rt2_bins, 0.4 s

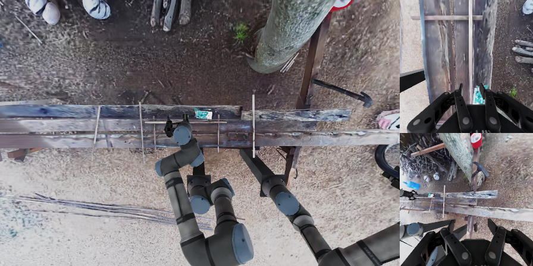R 288 -575 400, 32 38 -87, 12 -93 -36, 88. L 441 321 74, 0 0 -100, 100 0 0, 48. Camera 618 251 1147, -21 -1 -98, -1 -100 1

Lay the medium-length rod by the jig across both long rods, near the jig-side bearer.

0 128 128 128 128 128 128 0 128 128 128 128 128 128 118
